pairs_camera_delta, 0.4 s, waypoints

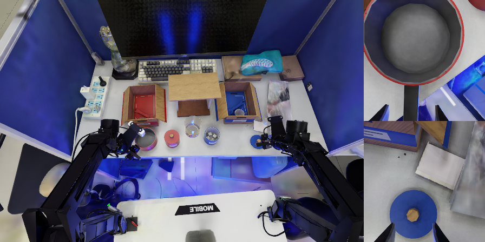R 367 74 794, -9 -9 99, 98 -18 7, 34. L -212 113 792, 23 18 96, 79 54 -29, 40. Camera 833, -2 -44 -90

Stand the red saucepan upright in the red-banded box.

R: position x=+14 y=-24 z=-63 rotation rx=+20.8 ry=-7.0 rz=-2.7 grip=+1 | L: position x=-2 y=+12 z=+31 rotation rx=-1.1 ry=-0.7 rz=+2.7 grip=+1
